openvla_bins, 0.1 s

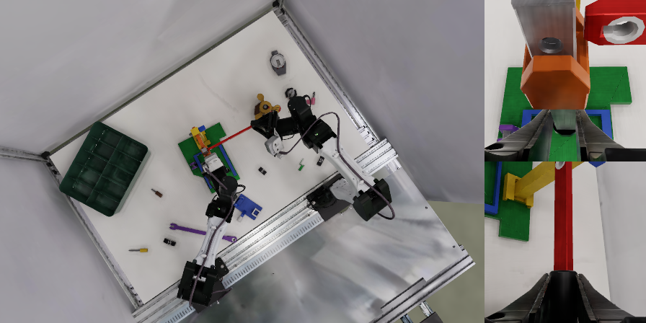R 43 -121 1197, -92 14 35, -35 -70 -63, 20. L -120 -21 1277, -43 -83 34, 89 -46 1, 16. Camera 1425, 0 -8 -100

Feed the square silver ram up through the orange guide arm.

128 128 128 128 128 128 0 128 128 128 128 128 128 31
